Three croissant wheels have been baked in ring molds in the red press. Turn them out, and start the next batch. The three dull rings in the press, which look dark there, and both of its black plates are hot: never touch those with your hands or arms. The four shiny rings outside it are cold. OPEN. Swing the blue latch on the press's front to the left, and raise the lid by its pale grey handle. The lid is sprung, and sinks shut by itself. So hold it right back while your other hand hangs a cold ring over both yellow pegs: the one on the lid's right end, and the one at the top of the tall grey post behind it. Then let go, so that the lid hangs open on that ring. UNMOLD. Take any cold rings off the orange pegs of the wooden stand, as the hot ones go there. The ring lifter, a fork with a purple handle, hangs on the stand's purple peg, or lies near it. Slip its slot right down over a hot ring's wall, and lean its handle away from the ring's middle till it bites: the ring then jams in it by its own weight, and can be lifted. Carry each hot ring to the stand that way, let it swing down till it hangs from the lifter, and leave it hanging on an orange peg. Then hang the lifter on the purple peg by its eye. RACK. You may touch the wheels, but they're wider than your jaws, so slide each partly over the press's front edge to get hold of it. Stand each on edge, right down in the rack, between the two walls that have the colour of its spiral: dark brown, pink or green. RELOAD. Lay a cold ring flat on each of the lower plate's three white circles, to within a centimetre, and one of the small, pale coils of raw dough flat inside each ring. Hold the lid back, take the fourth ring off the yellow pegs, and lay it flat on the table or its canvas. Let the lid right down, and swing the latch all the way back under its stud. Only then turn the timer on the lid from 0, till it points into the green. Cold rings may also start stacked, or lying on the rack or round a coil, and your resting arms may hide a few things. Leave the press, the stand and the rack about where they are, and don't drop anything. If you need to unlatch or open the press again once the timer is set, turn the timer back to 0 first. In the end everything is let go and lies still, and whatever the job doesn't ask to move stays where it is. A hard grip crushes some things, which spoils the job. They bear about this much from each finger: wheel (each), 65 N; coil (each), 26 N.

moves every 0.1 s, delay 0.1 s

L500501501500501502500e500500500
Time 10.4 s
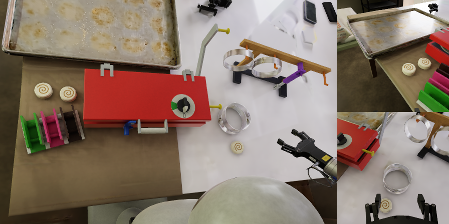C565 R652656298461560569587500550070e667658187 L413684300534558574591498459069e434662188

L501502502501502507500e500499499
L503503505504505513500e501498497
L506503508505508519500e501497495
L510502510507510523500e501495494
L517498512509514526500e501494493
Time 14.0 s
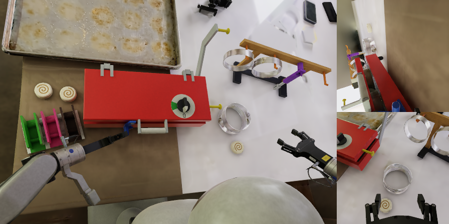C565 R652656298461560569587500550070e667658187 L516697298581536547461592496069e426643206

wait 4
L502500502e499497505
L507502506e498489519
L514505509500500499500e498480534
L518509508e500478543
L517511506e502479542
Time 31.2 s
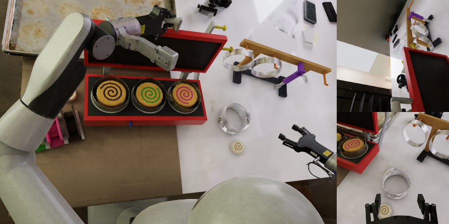C565 R655654308455554571587510548070e672655194 L540631372577525559504590456019e452646272

R511503548499503514500e521487533 L501497501
R514510554496505515500e521485538 L501498501
R515517558494507515500e520484543 L501498501
R517525561492509514500e517484546 L501497501
R519533560490511513500e514485549 L501497501
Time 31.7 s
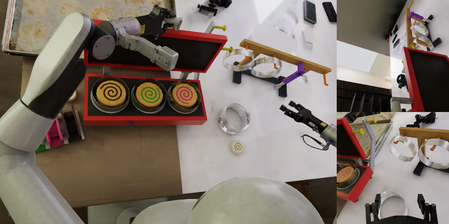C565 R661660334450548573587535536070e680649211 L540631372577525559504590456019e452646272

R520540558488512510500e510485550 L501498501
R521545553487513508500e506486549 L501498501
R520547546486514505500e503488547 L501498501
R520546537486513503500e500490542 L501498501
R518540530488512502500e498492537 L501498501
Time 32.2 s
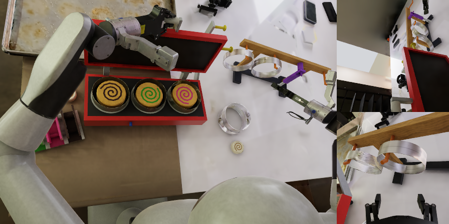C565 R672681360462558572586551504070e682643233 L540631372577525559504590456019e452646272

R516535522490510500500e497494530 L501498501
R511526515492507499500e497496522 L501498501
R507515509496504499500e498497513 L501498501
R502505504e499498505 L501498501
L501498501
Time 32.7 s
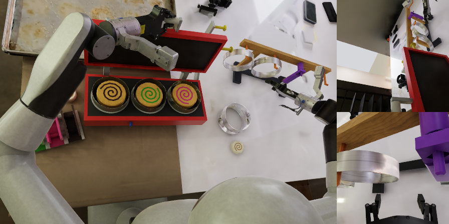C565 R677693367471567569586550488070e681641244 L540631372577525559504590456019e452646272

R499498501 L501498501
L501498501
L501498501
L501498501
L501498501
L501498501
L501498501
L501498501
L501498501
L501498501
L501498501
L501498501
R501500505500501500460 L501498501
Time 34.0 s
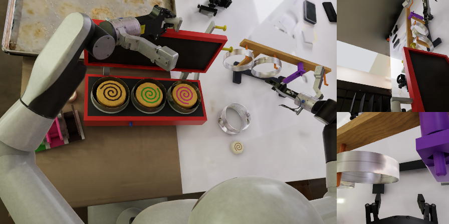C565 R677692367471566569586550488070e681641245 L540631372577525559504590456019e452646272

R501500510499501500460 L501498501
R501500511499500500465 L501498501
R500501509499500500484 L501498501
R500502507499500500494 L501498501
R500502506 L501498501
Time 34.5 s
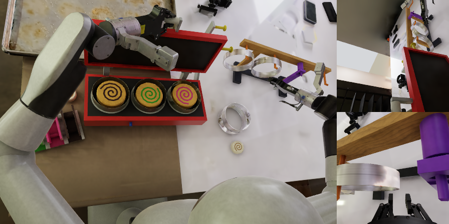C565 R678692373472566569585550487023e679639250 L540631372577525559504590456019e452646272

R500502506 L501498501
R500503505 L501498501
R500503504e498492506 L501498501
R500502504e498491506 L501498501
R501495506 L501498501
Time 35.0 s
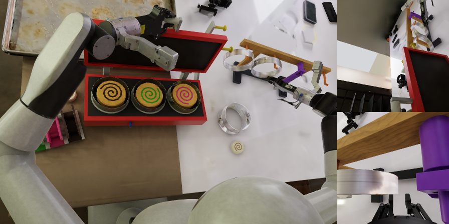C565 R678693374471567568585550486023e678638253 L540631372577525559504590456019e452646272

R500496506 L500498501
R501499504 L501498501
R500501504 L501498501
R500502503 L501498501
R499501502 L501498501
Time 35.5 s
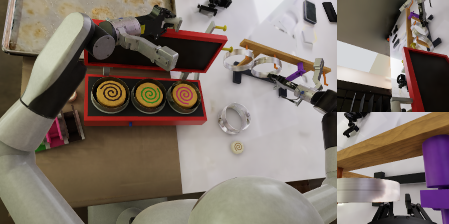C565 R678692377471567569586550487023e677637255 L540631372577525559504590456019e452646272

R500501502 L501498501
R500501503 L500498501
R500501503 L501498501
R500501503 L501498501
R500501503 L501498501
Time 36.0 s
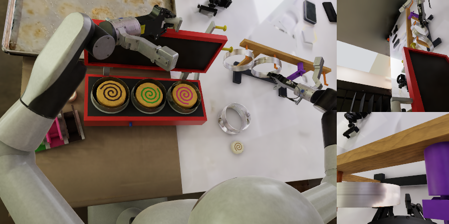C565 R679692378471567569586550487023e676636257 L540631372577525559504590456019e452646272

R500502503 L501498501
R500502502 L501498501
R500501502 L501498501
R500501502 L500498501
L501498501
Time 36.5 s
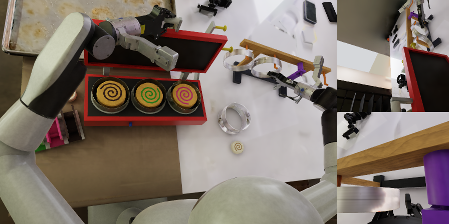C565 R679692379471567569586550487023e676636258 L540631372577525559504590456019e452646272

Re499495501 L501498501
Re499495500 L501498501
R499498501 L501498501
L501498501
L501498501
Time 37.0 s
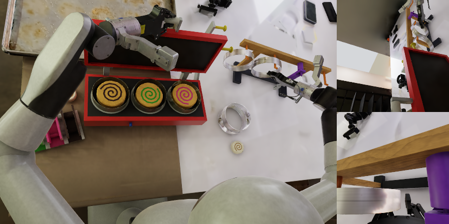C565 R679692380471567569585550487023e675635259 L540631372577525559504590456019e452646272

L501498501
L500498501
L500498501
L501498501
L501498501
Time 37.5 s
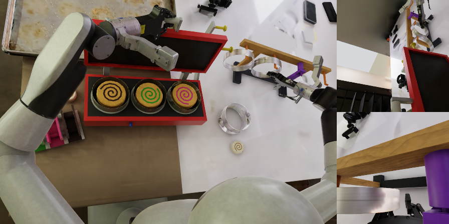C565 R679692379471567569586550487023e675635259 L540631372577525559504590456019e452646272

L501498501
L501498501
R500500500500500500478 L500498501
R500500500500500500478 L500498501
R500500500500500500489 L501498501
L501498501
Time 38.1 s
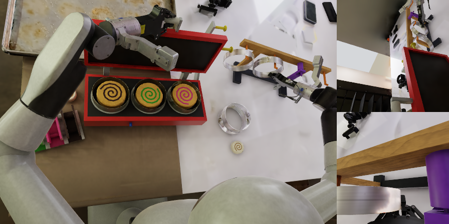C565 R678692379471567569585550487004e675635259 L540631372577525559504590456019e452646272

L501498501
L501498501
R501494500 L501498501
R501488500 L500498501
R501486500 L500498501
R501485500 L501498501
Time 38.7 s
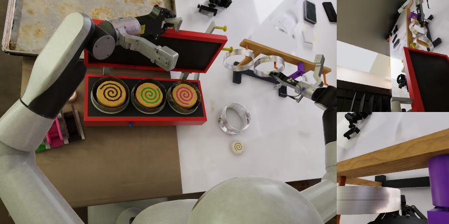C565 R678688379471567568586550487004e675634259 L540631372577525559504590456019e452646272

R500485500 L501498501
R501486500 L501498501
R501492500 L501498501
R502497500 L500498501
L500498501
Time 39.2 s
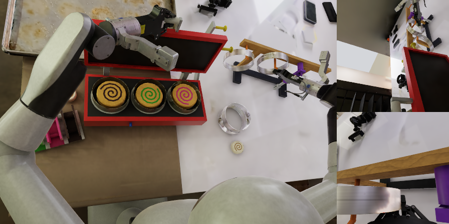C565 R678684380471567569586550487004e676634258 L540631372577525559504590456019e452646272

L501498501
L501498501
L501498501
L501498501
L500498501
L500498501
L501498501
L501498501
L501498501
L501498501
R499500497501500500497e503502494 L500498501
R495499490504498500497e508507483 L500498501
R490495482508494501497e512513469 L501498501
R484488474512492501497e514519458 L501498501
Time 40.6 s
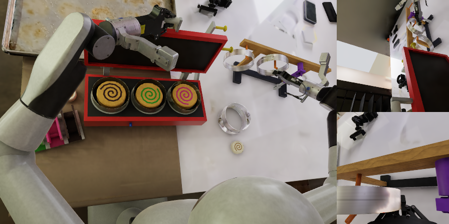C565 R676683376468563571586550494004e678637251 L540631372577525559504590456019e452646272

R480480469516491500497e512523449 L501498501
R477474465518490498497e508526445 L501498501
R477471463518491496497e503527447 L500498501
R476466466518493496497e498527452 L500498501
R480469472515495497497e496521462 L501498501
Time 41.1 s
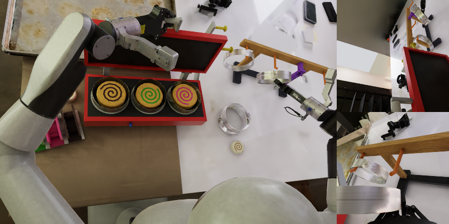C565 R665670359459542581587543523004e682647229 L540631372577525559504590456019e452646272

R487481482510497498497e496513477 L501498501
R495492493504498499497e498506491 L501498501
R498498498 L500498501
L500498501
L501498501
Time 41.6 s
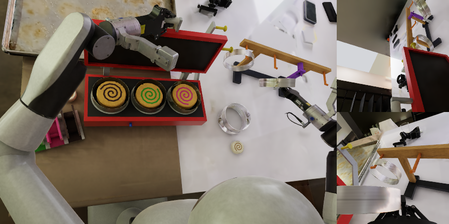C565 R663665354457535583587539529004e682652222 L540631372577525559504590456019e452646272

L501498501
L501498501
L501498501
L500498501
L500498501
L501498501
L501498501
L500498501
L500498501
L501498501
R501498503501501499497e500499501 L501498501
R505494509504501494497e501496505 L500498501
R510487518508501488497e502492511 L500498501
R512479527511500483497e503488517 L501498501
R509472533514498479497e503485523 L501498501
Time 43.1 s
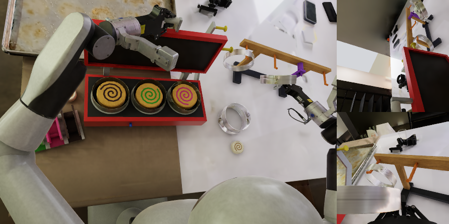C565 R666658363464531588593516533004e682648227 L540631372577525559504590456019e452646272

R502465538516496475497e502484528 L501498501
R494461540518494472497e500483532 L500498501
R481457540520491471497e498482534 L500498501
R469462538520488470497e496483537 L501498501
R456468534519484468497e493484539 L501498501
